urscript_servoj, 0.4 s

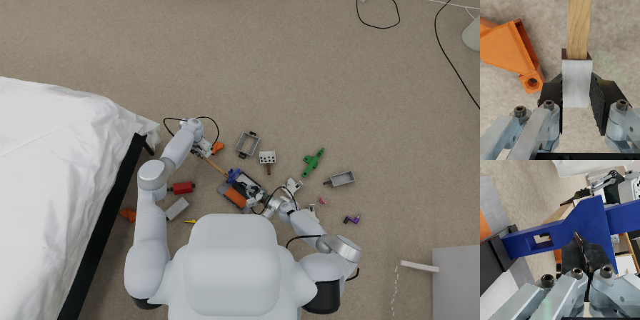R joints -45 61 -31 58 -54 26 32, 424 3 107, 53 83 -18, 38 -4 92, 0. L joints -3 -78 63 -27 18 -20 57, 590 200 68, 0 0 -100, -78 63 0, 22. Camera 43 -14 1495, 34 0 -94, 1 -100 0
servoj([-0.7846, 1.0667, -0.5460, 1.0053, -0.9388, 0.4565, 0.5652]) # right
rq_move(255) # right
servoj([-0.0504, -1.3589, 1.1025, -0.4656, 0.3146, -0.3500, 0.9937]) # left
rq_move(199) # left

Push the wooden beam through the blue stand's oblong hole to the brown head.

servoj([-0.7588, 1.1076, -0.5536, 0.9286, -0.9547, 0.4774, 0.5934]) # right
rq_move(231) # left
